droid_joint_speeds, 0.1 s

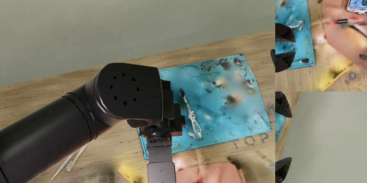R joints -4 -7 -30 -148 10 69 56, 483 -343 260, 94 24 -24, 25 -97 1, 92. L joints -89 14 -100 -81 -34 -33 -55, 470 -93 55, 22 -22 -95, 36 92 -13, 22. Camera 162 94 761, 52 -20 -83, -37 -93 0

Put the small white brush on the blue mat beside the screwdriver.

[0.00, 0.00, 0.00, 0.00, 0.00, 0.00, 0.00, 0.00, -0.18, 0.01, -0.14, 0.36, -0.18, -0.76, 0.39, 0.76]
